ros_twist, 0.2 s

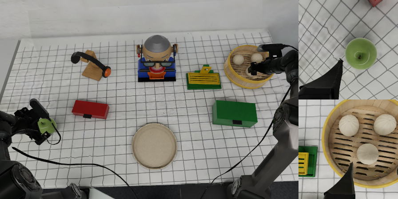R 497 -485 104, 46 0 -89, 1 -100 1, 76. L 272 455 108, 30 3 -95, -72 -65 -25, 99. Camera 4 3 857, 44 1 -90, -3 -100 -3

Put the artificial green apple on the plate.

right_twist: {linear: {x: 0.000, y: 0.000, z: 0.000}, angular: {x: 0.00, y: 0.00, z: 0.00}}
right_gripper: {position: 0.074}
left_twist: {linear: {x: 0.001, y: 0.018, z: -0.024}, angular: {x: 0.03, y: 0.02, z: -0.01}}
left_gripper: {position: 0.100}
